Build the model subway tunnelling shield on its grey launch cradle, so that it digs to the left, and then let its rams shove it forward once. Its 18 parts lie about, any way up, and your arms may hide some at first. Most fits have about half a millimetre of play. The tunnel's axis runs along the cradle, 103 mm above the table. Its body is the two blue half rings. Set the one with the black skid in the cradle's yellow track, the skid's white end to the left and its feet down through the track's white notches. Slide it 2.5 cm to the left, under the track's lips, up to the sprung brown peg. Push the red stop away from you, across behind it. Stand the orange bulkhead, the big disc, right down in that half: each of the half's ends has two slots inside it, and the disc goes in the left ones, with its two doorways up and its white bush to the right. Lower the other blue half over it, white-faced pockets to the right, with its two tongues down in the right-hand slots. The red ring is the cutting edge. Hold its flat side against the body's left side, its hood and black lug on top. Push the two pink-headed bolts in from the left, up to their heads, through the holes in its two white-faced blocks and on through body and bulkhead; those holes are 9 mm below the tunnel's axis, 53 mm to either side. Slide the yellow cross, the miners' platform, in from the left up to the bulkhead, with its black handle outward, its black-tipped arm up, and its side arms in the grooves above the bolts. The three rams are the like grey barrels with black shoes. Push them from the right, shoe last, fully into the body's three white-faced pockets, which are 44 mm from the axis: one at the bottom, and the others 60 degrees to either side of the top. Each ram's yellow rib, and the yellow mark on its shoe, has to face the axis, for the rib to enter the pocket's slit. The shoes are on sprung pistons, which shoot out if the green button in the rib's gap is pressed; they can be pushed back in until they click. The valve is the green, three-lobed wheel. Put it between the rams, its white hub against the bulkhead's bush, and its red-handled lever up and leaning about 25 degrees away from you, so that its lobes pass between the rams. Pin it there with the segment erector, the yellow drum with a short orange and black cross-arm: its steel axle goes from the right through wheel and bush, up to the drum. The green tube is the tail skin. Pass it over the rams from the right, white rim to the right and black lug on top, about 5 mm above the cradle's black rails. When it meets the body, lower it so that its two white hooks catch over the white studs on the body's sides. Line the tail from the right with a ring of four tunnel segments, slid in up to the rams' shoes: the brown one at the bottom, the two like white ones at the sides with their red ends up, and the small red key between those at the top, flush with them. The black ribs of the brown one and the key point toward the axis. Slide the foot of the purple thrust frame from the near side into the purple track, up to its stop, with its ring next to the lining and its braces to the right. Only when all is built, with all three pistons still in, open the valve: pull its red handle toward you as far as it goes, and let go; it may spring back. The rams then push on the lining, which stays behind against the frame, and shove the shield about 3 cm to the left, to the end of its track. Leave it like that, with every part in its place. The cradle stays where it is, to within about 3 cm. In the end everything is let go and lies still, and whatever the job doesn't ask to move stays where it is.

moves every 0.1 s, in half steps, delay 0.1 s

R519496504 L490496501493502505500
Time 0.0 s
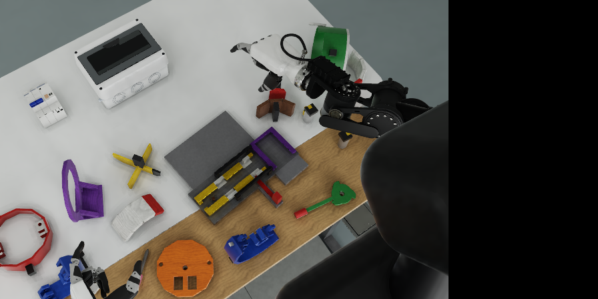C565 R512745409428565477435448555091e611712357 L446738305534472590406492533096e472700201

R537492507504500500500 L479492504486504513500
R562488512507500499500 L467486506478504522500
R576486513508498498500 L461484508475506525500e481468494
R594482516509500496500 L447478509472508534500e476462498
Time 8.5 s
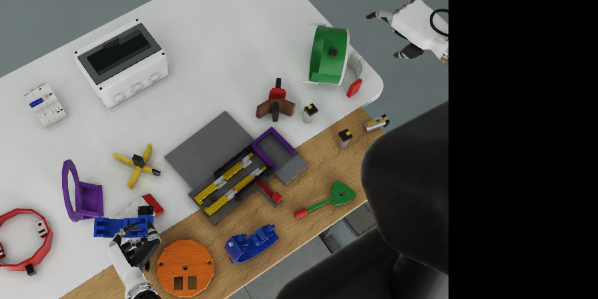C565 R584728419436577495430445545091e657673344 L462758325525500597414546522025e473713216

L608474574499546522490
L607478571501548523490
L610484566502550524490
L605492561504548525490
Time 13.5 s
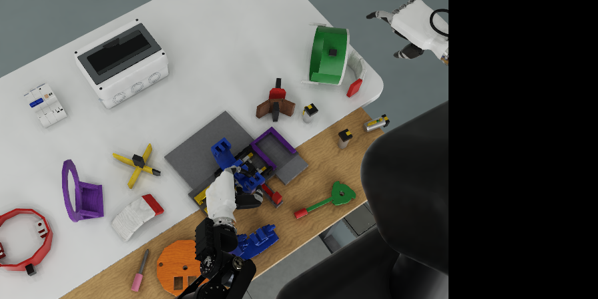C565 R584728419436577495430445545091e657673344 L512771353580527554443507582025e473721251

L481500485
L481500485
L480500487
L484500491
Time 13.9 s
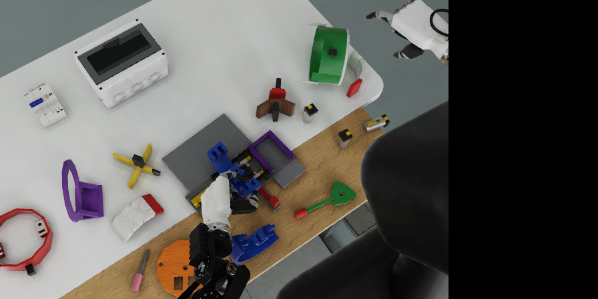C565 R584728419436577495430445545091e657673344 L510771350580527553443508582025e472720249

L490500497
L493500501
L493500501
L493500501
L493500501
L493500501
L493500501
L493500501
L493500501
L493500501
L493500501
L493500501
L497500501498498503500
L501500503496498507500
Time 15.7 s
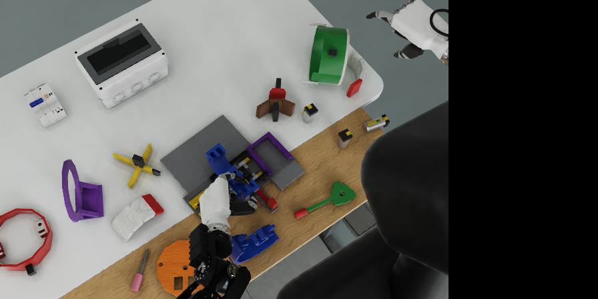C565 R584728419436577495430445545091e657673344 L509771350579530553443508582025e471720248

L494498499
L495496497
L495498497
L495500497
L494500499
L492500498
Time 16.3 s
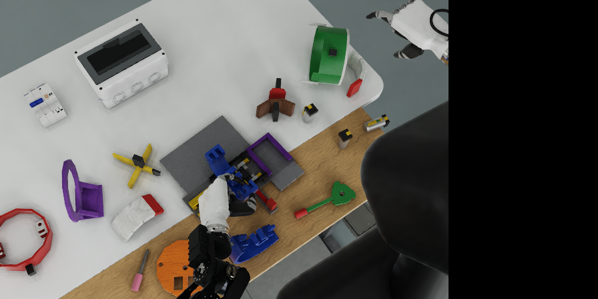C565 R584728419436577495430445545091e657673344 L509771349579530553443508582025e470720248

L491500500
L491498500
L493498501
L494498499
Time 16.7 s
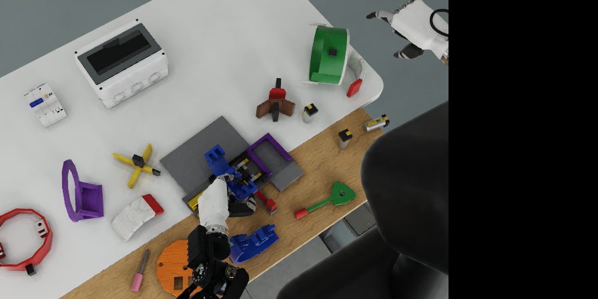C565 R584728419436577495430445545091e657673344 L508771349579530553443508582025e470719248

L494498499
L494498499
L495498502
L495498502
L495498502
L495498502
L495498502
L495498502
L495498502
L495498502
L495498502
L495498502
L495498502
L497498501500500500520
L498498499500500500520
L500498500500500500511
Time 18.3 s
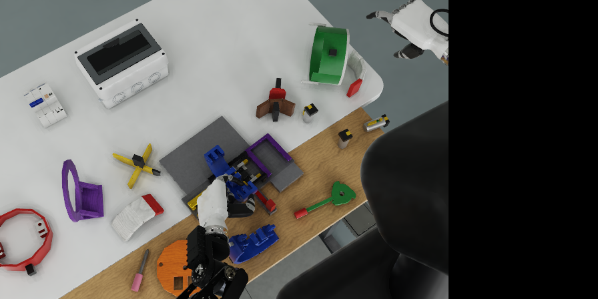C565 R584728419436577495430445545091e657673344 L507771348579530553442508581031e470719247

L507498499
L507498499
L507498499
L507498499
L507498499
L507498499
L504498500
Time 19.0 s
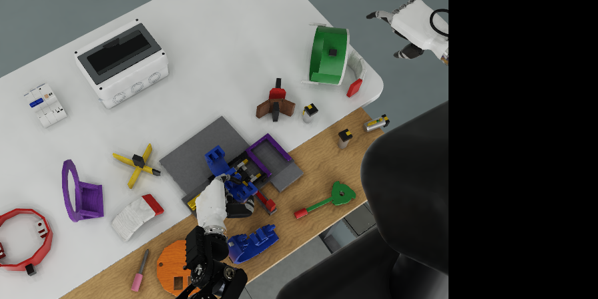C565 R584728419436577495430445545091e657674344 L507771348579531553442508581035e470719247

hold
hold
R485512489496498500460 L493482496
R472524477491498500460 L484464491
R452536464486496501460 L460450485502498505500
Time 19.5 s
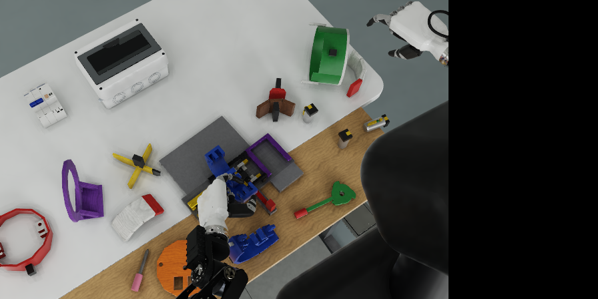C565 R582730418437577494429446546062e657675344 L508768348580530553443508582035e468718246

R439544457483496502460 L447446480500498509500
R423558450481494505469 L423496478494494522500
R412568444479492509492 L405548477490490531500
R405572436476492510500 L401578477484488532500
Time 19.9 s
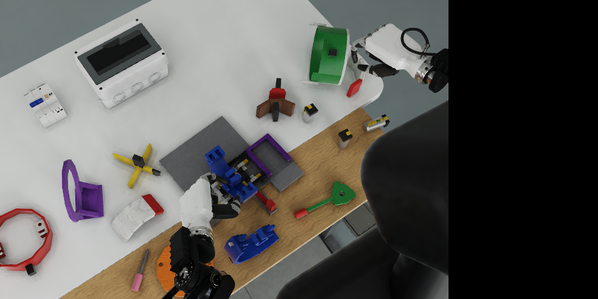C565 R570741409436575482428451550005e654685345 L497763344575538554441504580035e462714243

R404570430475494507500 L404582478484486532500
R404566421476494502500 L416578483486488529500
R407562413476492498500 L427572487488492525500
R401566424479496500500 L441562495492498518500
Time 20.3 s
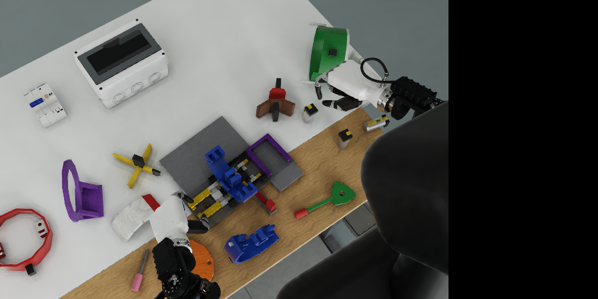C565 R553755394436570467427459555005e645701347 L479779339561558554434498575036e462713243

R395574441484500505500 L452554500495502513500
R394578452483502509500 L478546511498502508500
R395578455484506512500 L501538519
R406568452488506509500 L511520518
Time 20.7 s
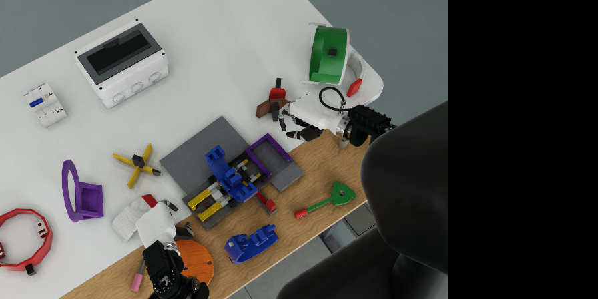C565 R534771383434563460429464560005e630716346 L471789339556565552435496576036e464715246

R416560446489504508500 L504504509
R430546449490504506500
R439536450491502504500
R448522457495500502500
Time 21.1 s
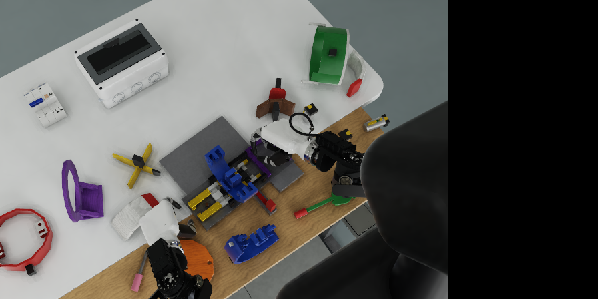C565 R518782374430557458433466565005e616725341 L472790341556565552435495576036e465716248

R456514464496500503500
R474504481
R491500492
hold
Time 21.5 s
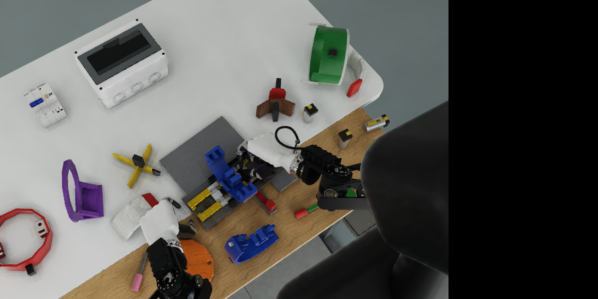C565 R512785368429555456433466566005e609728338 L472790341556565552435495576036e465716248

hold
R494498499 L500500500497500501468
R491498495 L500500500497500501468
R488500493 L502502501500500500489
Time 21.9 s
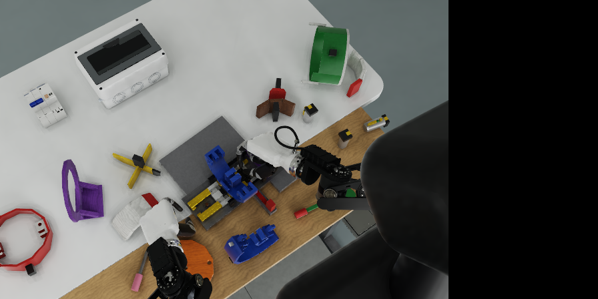C565 R511785368429555457433466566005e609728338 L472790341556565551435496576011e465716248

R490500494 L505506503500500500506
R490498494 L508508502500500500505
R491500492 L512510502498500499505
R491500495 L513510501
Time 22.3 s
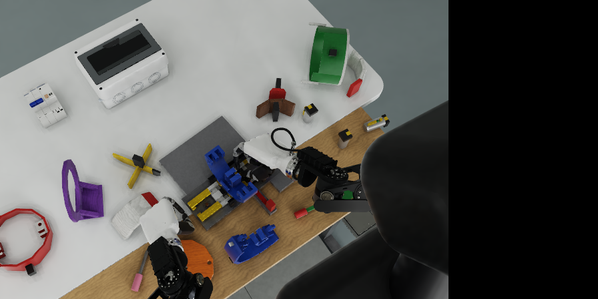C565 R510785367429555457433466566005e607728338 L472791342555565552435495576001e466716249

R497500498 L512510502
L509506505
L510502506
L511498509
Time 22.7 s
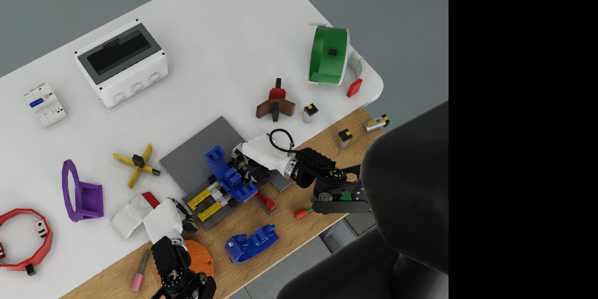C565 R509785366429555456433466566005e607729337 L474792342556565551435496576001e467717250

L509498508
L509500508
L509500508
L513498510
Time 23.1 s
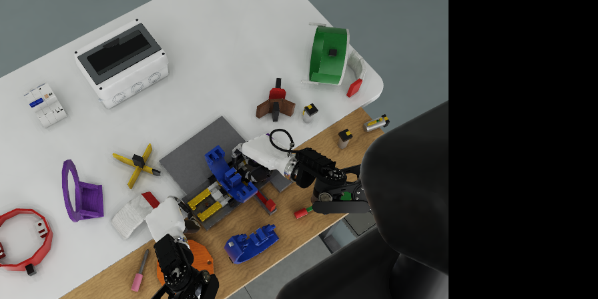C565 R509785366429555457433466566005e607729337 L475793343555566551435496576001e468718251

L515498511
L518496513
L521496512
L521494512
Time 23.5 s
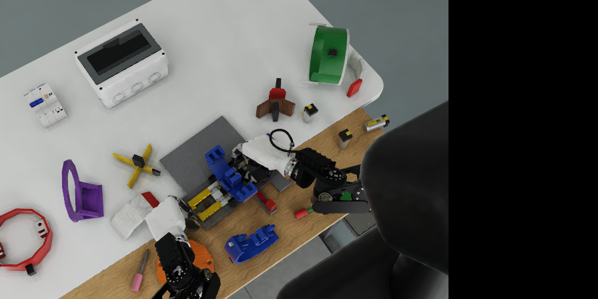C565 R509785366429555457433466566005e607729337 L475793344554566552434496575001e468718252

L520494509
L520494509
L518494508
L518494508
L520494509
L518494508
L518494508
L518494508
L518494508
L518494508
L518494508
L518494508
L522494510
L524494511
L527492513
L530492512
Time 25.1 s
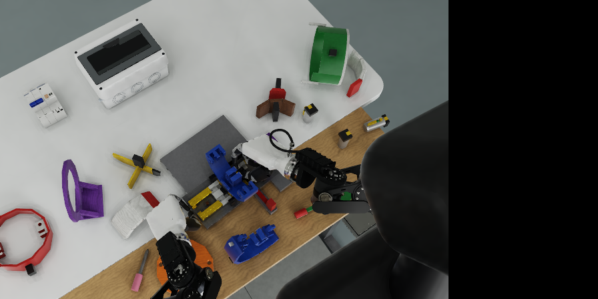C565 R509785366429555457433466566005e607729337 L475793344554567552433496574001e469718252

L530492512502504497500
L532492513502506497500
L533490514502506497500
L533490514502506497500
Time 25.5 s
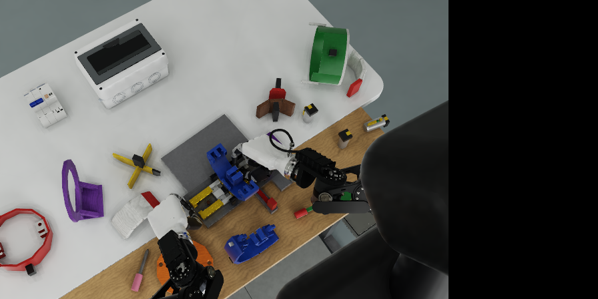C565 R509785366429555457433466566005e607729337 L476793345553567552433496574001e469718253

L532490513504504497500
L530490512505506496500
L528492511503506495500
L526492510502506497500
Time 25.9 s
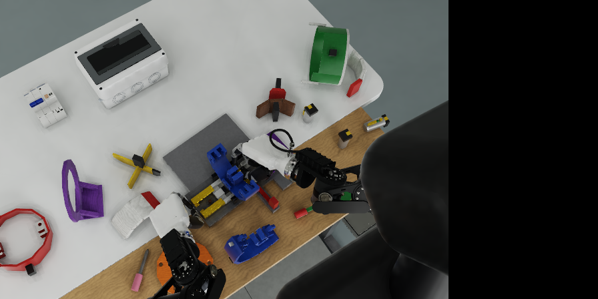C565 R509785366429555457433466566005e607729337 L477793345553567552433496574001e470718253

L525492509504504497500
L523492508504504497500
L523492508502504497500
L523492508502504497500
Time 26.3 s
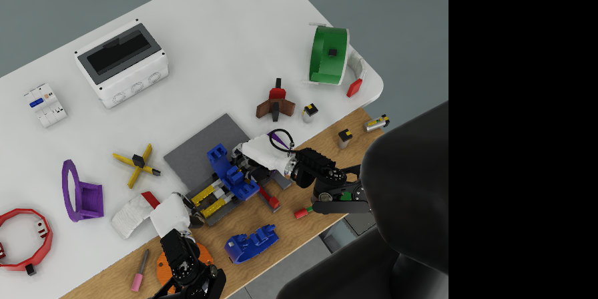C565 R509785366429555457433466566005e607729337 L477793345553567552433496574001e470718253

L523492508502504497500
L523492508502504497500
L523492508502504497500
L523492508502506497500
L523492508502506497500
L523492508504504497500
L523492508504504497500
L523492508502504497500
L523492508502504497500
L523492508502504497500
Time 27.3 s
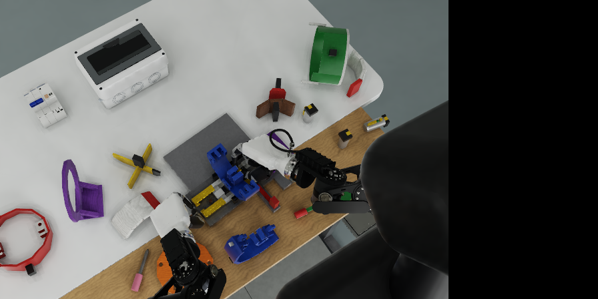C565 R509785366429555457433466566005e607729337 L477793345553567552433496574001e470719253

R498500499 L525492512502506497500
R497500498 L527492513502506497500
R497500498 L529492514504504497500
R497500496 L531492515504504497500
R497500496 L532492516502504497500
R495500497 L531492515502506497500
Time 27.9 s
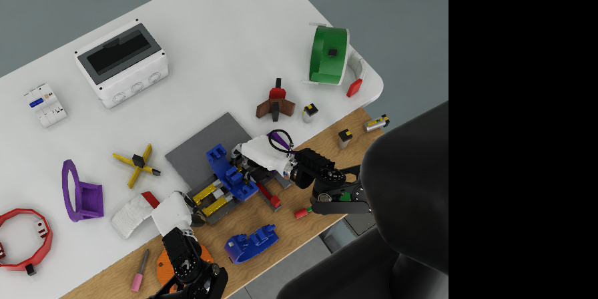C565 R508785366429555457433466566005e606729337 L478793346553567552433496574001e470719254

L530492512502506497500
L526492510502506497500
L526492510502506497500
L526492510504504497500
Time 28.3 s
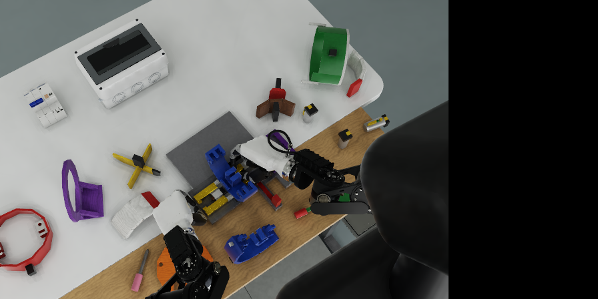C565 R508785366429555457433466566005e606729337 L478793347553567552433496574001e470719255

L525494509504504497500
L526494507503504495500
L526492507503506495500
L526492507502506497500
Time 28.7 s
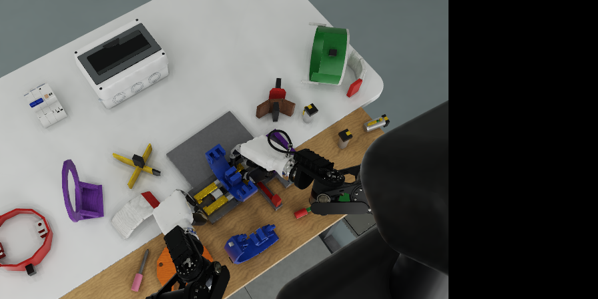C565 R508785366429555457433466566005e606729337 L478793347553567552433496574001e471719255

L526492507502506497500
L526494507502506497500
L526492507502506497500
L526492507502506497500
L526492507502506497500
L526492507502506497500
L526492507502506497500
L526492507502506497500
L526492507502506497500
R499500497 L516494504501504498500
R497500496 L507494499
R497500496 L500494496500500500500
L491496492
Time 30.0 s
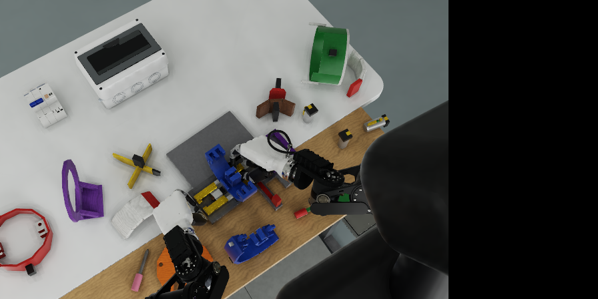C565 R508785365429555457433466566005e606729337 L479792347554567552433496575001e470719254

L491500495
L493502496
hold
hold
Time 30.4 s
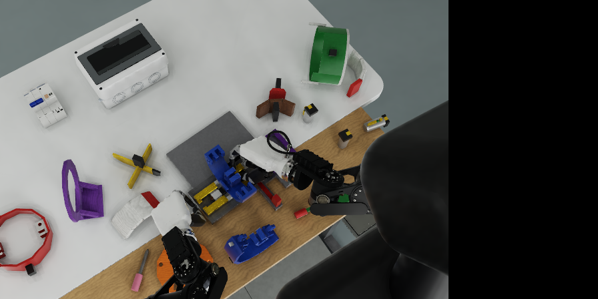C565 R507785365429555457433466566005e606729337 L478792346554567552433496574001e469718254

hold
R516494512 L496480495
R530486524 L491460492
R544466536 L474442485502500501500
R546448540501506503500 L461432480506502501500
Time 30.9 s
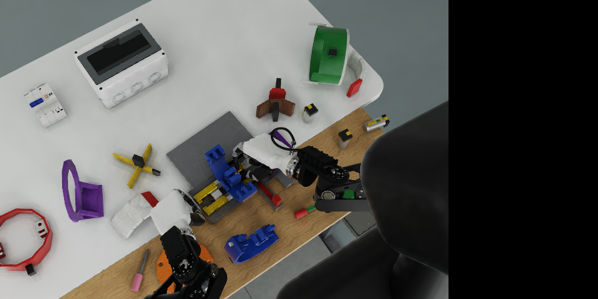C565 R510782367429555455432466565005e610728338 L477787345554566552433496574001e466716251

R562448507498508508500 L433428467512506502500
R581460470492506509500 L415430455515508502500
R588486449491508509500 L398430445514504508500
R587502448493510508500e583496441 L395426441513502510500
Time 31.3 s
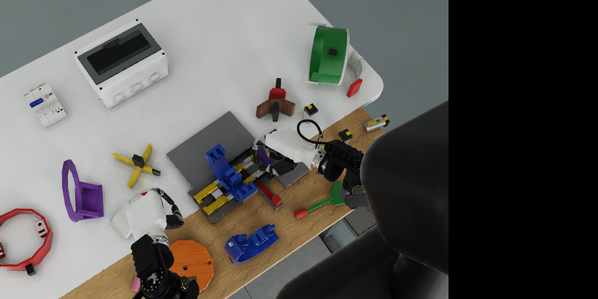C565 R522772364424549456437464568005e624725338 L465771340556560556437488576001e457707240

R573516447493508505500e566500436 L398424441510496510500
R561522452492508502500 L397424442507490513500
R533530466493506501500 L403424443504490514500
R511538476496504500500 L402422443503490515500
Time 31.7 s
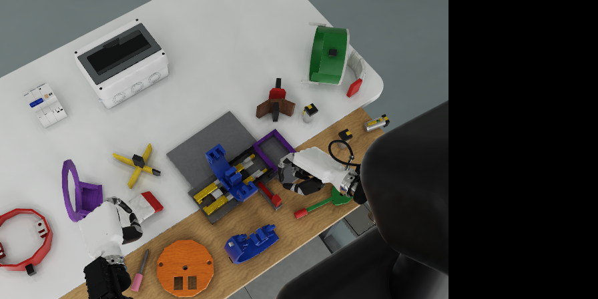C565 R534774354420543457442464573005e635725328 L446755330551559563435478573001e450693227

R502526492e494516467 L404420442503490515500e495424444
R503510499e497512469 L407420441505492516500e502424448
R504504505 L420436439502494513500
R504502505 L421438444502494513500
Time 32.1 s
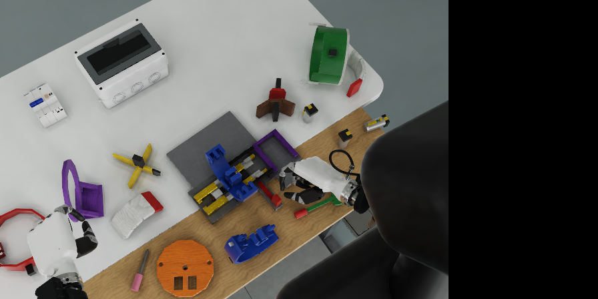C565 R534778351420542457442465574005e635727323 L427737320541560569433468567002e449679217

R504502505 L428442453502494513500
R505502507 L433448456500492512500
R504502505 L446458465501492510500
R503502504e499506481 L452462471502492508500
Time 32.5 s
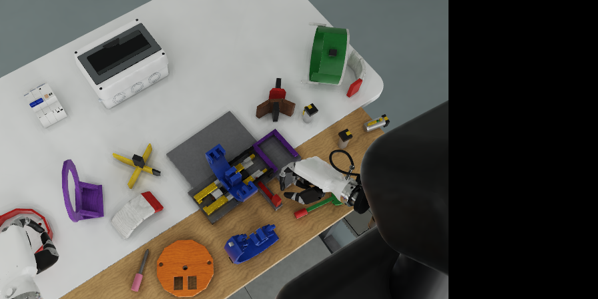C565 R534778351420542458442465574005e635727322 L414725311533560572433461563002e450667213

Re499506481 L474480481
L491494492
L501502498
hold
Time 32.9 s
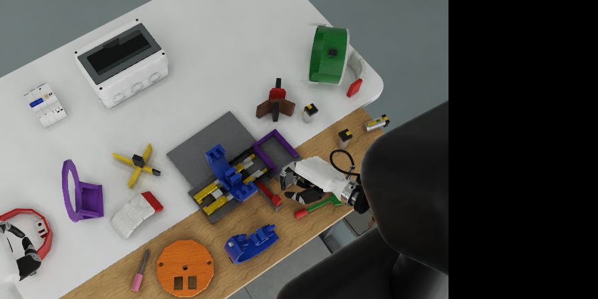C565 R535778351420542458443465574005e635727320 L409721308529561574432459561002e450662212

hold
hold
hold
hold
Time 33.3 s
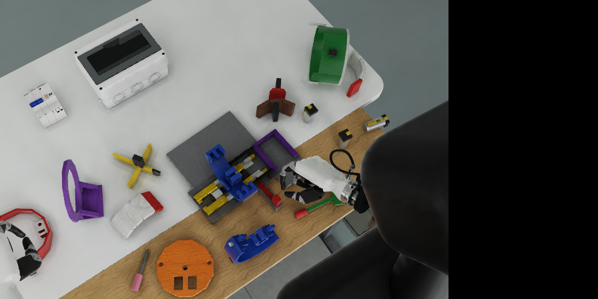C565 R534778351420543458443465574004e635728320 L409721308530561574432459561002e450662212

hold
R500500500500500500533
R500500500500500500533
R500500500500500500519
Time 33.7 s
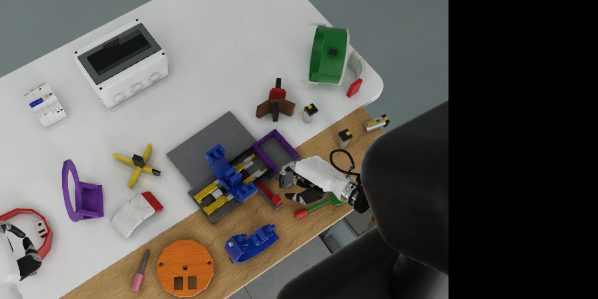C565 R534778351420543458443465574021e635728320 L409721308530561574432459561002e450662212

R500500500500500500505
hold
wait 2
R495510497
R488522493
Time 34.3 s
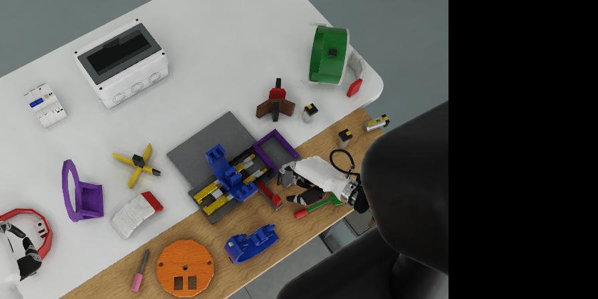C565 R534779351420543458443465574030e635728320 L409721308530561574432459561002e450662212

R484526491
R483524490
R483520493
R487516495
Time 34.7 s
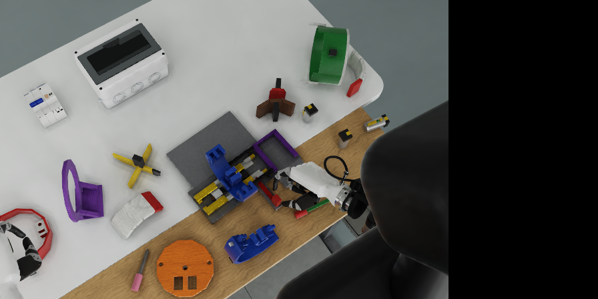C565 R532784350420543458443466574030e631730318 L409721308530561574432459561002e450662212

R492506498
hold
hold
hold
